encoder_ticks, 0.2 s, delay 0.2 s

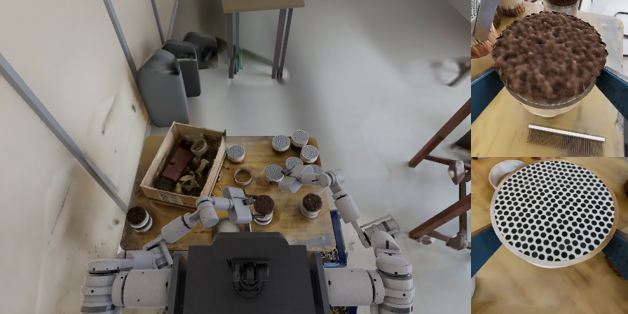R joints -57 69 62 -80 50 63 -27, 577 -185 109, 46 48 -74, 72 -69 0, 86. L joints -106 -100 151 -98 -18 65 9, 398 -75 154, 21 -73 -65, -96 -28 0, 87. Camera -121 28 1362, 55 0 -84, -1 -100 -1
1398,2835,2754,1139,2613,2768,1739,86,842,912,3761,934,1848,2785,2150,87

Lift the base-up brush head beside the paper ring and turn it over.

1398,2835,2754,1139,2613,2768,1739,82,844,911,3760,942,1850,2778,2155,84
